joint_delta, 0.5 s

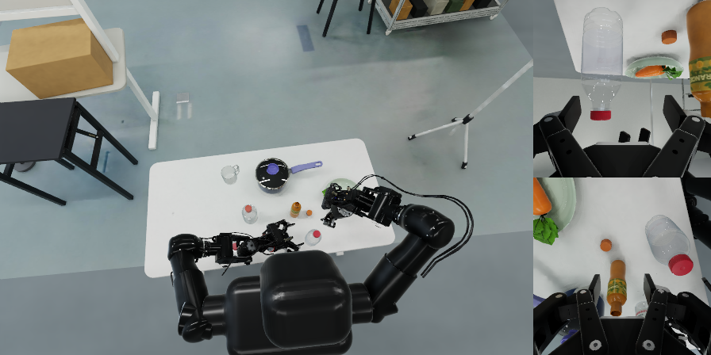R joints 125 -40 -61 105 -86 20 22, 326 -222 199, 13 26 -96, -90 44 -1, 55. L joints -57 13 8 -99 114 -7 17, 264 -106 139, 25 -82 -52, 96 29 0, 87. Camera 46 40 1272, 40 -3 -92, -9 -100 -1

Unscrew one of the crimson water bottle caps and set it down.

R523494506579550522424501 L518468514531522521499501
